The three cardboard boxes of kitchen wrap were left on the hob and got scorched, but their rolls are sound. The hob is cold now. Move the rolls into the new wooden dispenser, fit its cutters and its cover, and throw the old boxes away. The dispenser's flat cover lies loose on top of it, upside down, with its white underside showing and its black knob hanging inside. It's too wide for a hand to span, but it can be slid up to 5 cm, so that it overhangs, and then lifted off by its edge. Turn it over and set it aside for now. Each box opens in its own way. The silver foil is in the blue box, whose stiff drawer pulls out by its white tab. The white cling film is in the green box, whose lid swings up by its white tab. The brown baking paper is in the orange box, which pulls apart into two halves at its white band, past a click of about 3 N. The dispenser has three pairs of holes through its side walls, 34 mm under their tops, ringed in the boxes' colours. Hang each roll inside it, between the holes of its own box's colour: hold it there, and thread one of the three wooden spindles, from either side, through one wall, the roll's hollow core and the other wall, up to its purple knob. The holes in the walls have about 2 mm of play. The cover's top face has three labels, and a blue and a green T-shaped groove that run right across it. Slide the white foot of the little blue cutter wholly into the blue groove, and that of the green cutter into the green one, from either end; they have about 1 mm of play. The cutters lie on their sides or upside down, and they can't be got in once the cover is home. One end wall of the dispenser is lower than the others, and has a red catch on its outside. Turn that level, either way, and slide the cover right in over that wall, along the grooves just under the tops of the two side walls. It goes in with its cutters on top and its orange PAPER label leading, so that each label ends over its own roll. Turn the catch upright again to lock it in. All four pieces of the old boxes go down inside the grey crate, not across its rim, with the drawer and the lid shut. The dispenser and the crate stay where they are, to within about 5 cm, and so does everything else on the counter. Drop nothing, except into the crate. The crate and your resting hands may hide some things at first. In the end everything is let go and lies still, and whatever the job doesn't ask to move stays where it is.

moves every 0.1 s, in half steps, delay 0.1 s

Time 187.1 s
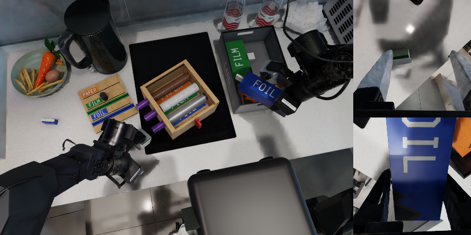C573 R571649312494599510567497574046 L462672268509599506579496438061

R513504551508522494490 L459504499493484512500
R516504564510532494490 L452504495490480516500
R511502551507522496490 L463504498491484510500
R511506551507522496490 L484502500495494503500
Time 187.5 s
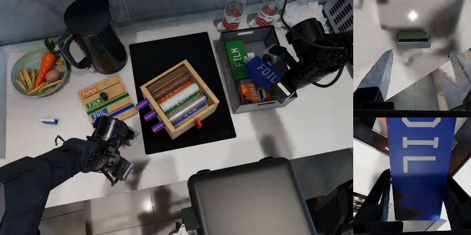C573 R573651322499599514578492562046 L454673268501600501585500447061

R512504563512532495490 L494500500
R509500550509522496490
R506504549509520496490
R508504562512532495490
